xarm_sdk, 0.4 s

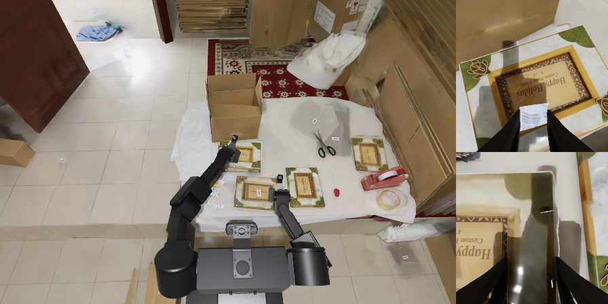R 436 -224 48, 49 -5 -87, -10 -100 0, 50. L 655 -5 120, 58 -29 -76, -43 -90 1, 27. Camera -151 50 1344, 55 -1 -83, -2 -100 0
right.set_servo_cartesian([436.4, -224.1, 48.0, -180.0, -29.5, -5.7])
right.set_gripper_position(421)
left.set_servo_cartesian([654.6, -4.9, 120.4, 179.0, -40.7, -24.8])
left.set_gripper_position(229)

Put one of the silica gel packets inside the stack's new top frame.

right.set_servo_cartesian([427.8, -222.4, 25.7, -180.1, -27.6, -5.3])
right.set_gripper_position(59)
left.set_servo_cartesian([675.8, -23.7, 99.1, 179.4, -39.5, -25.1])
left.set_gripper_position(181)
